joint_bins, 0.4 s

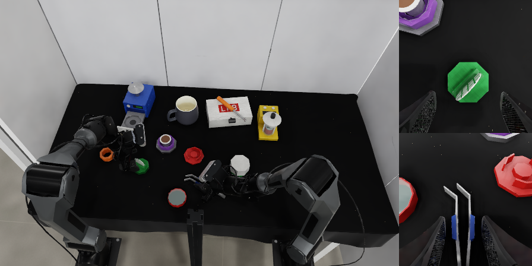R joints 46 98 -27 -19 -29 8, 226 -13 18, 40 68 -61, 86 -51 -1, 37. L joints -7 88 -54 -18 54 79, 282 217 59, 7 -27 -96, -97 -26 0, 69. Camera -243 -19 961, 58 1 -81, 2 -100 0

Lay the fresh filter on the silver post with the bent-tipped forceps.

128 128 128 129 128 128 96 128 128 128 128 128 128 178
